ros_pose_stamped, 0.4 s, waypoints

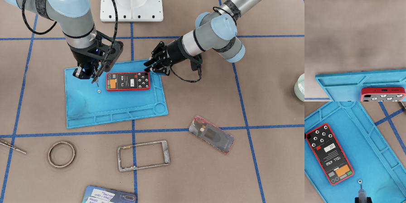R 447 -127 139, 0 0 -100, 87 -49 0, 15. L 365 50 37, -1 -72 -69, 100 0 0, 22. Camera 847 -4 805, -41 7 -91, 6 100 5
right_pose: {position: {x: 0.4468, y: -0.1271, z: 0.1385}, orientation: {x: 0.862, y: 0.507, z: -0.001, w: 0.000}}
right_gripper: {position: 0.0146}
left_pose: {position: {x: 0.3647, y: 0.0504, z: 0.0368}, orientation: {x: 0.651, y: 0.650, z: -0.279, w: 0.275}}
left_gripper: {position: 0.0220}

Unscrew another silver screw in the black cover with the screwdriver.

right_pose: {position: {x: 0.4394, y: -0.0866, z: 0.1285}, orientation: {x: 0.887, y: 0.461, z: -0.003, w: 0.003}}
right_gripper: {position: 0.0000}
left_pose: {position: {x: 0.3646, y: 0.0484, z: 0.0368}, orientation: {x: 0.653, y: 0.651, z: -0.276, w: 0.272}}
left_gripper: {position: 0.0219}
